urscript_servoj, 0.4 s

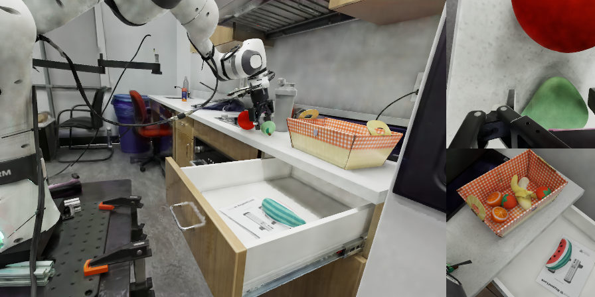R joints 34 51 -11 -69 0 132 96, 742 340 232, 26 -3 -97, 90 38 23, 79. Camera 213 -466 396, 38 88 -28, 93 -38 6
servoj([0.5943, 0.8842, -0.1985, -1.2051, 0.0017, 2.3041, 1.6775])
rq_move(26)

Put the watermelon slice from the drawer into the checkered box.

servoj([0.6501, 0.6389, -0.2272, -1.4184, -0.0113, 2.2667, 1.6872])
rq_move(0)
